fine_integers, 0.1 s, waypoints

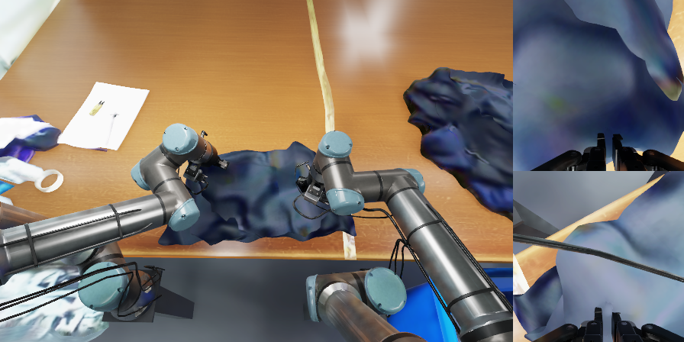R 289 -217 181, 0 0 -100, 48 88 0, 12. L 412 109 204, 36 -18 -91, 45 89 0, 10. Camera -100 -21 1004, 51 -1 -86, 1 -100 1
28858,-21697,18100,7824,30383,57,1214,41156,10857,20389,6352,26557,-1300,1027

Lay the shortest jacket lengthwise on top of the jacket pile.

28774,-21590,17361,7610,30481,56,5,41049,10763,19851,6190,26626,-1296,0
